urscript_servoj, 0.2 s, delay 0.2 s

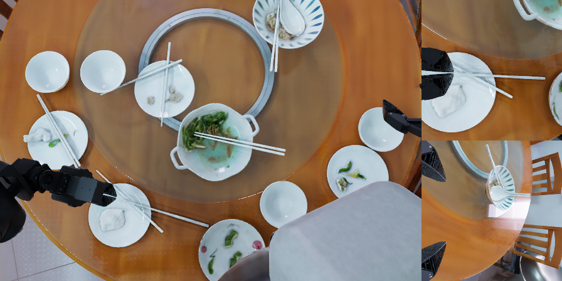R joints 18 -7 -29 -152 18 70 61, 377 -343 215, 79 21 -58, 26 -97 0, 92. L joints 65 89 31 -103 7 -18 -59, 244 366 67, -19 -40 -90, -93 38 3, 0. Camera 169 123 1002, 19 -3 -98, -14 -99 0
servoj([0.3210, -0.1140, -0.4982, -2.6580, 0.3164, 1.2138, 1.0563]) # right
rq_move(0) # right
servoj([1.1332, 1.5447, 0.5429, -1.7989, 0.1289, -0.3109, -1.0285]) # left
rq_move(255) # left

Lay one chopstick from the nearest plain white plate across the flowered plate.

servoj([1.1888, 1.5539, 0.4903, -2.1944, 0.0466, 0.0495, -0.8924]) # left
